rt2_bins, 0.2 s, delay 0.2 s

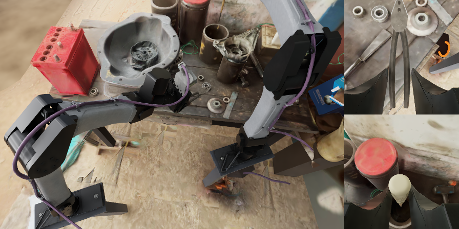R 516 -398 351, 93 -15 -33, -16 -99 0, 22. L 236 -163 93, 22 -86 -47, -97 -24 -1, 34. Camera -115 0 702, 44 -14 -89, -29 -96 0

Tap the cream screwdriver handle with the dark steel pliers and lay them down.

0 132 128 105 129 131 127 255 129 127 126 121 123 127 255
